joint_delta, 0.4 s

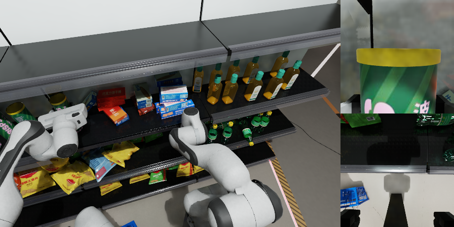R joints -1 -37 0 -158 0 121 45, 333 -255 311, 0 0 -100, -2 -100 0, 78. L joints -56 -55 52 -135 124 148 -41, 522 330 603, 98 18 -9, 18 -98 0, 66. Camera -205 -1 1248, 63 -18 -75, -28 -96 -1

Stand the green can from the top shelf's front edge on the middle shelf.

L510505486517460516532494
